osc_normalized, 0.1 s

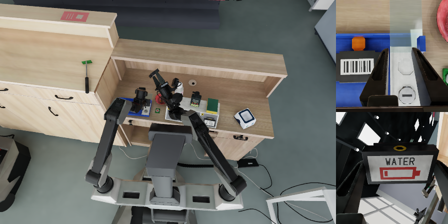R 517 85 374, 64 53 55, 45 32 -83, 76. L 552 183 69, 71 -4 -70, -5 -100 0, 27. Camera -152 -27 1104, 51 3 -86, 6 -100 -1

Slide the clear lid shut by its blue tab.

[0.000, 0.000, 0.000, 0.000, 0.000, 0.000, 0.34, -0.001, -0.023, 0.002, 0.000, 0.000, 0.000, 0.51]
